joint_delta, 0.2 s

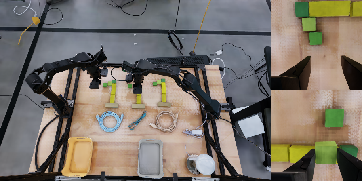R joints -22 141 124 -66 -2 -21, 187 7 49, 1 10 -99, 100 2 1, 27. L joints 47 91 61 -56 5 46, 190 247 98, -1 -14 -99, -100 -1 1, 37. Camera -298 11 1043, 41 0 -91, 2 -100 1

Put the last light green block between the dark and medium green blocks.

R492521534492501495487 L500500500500500500499
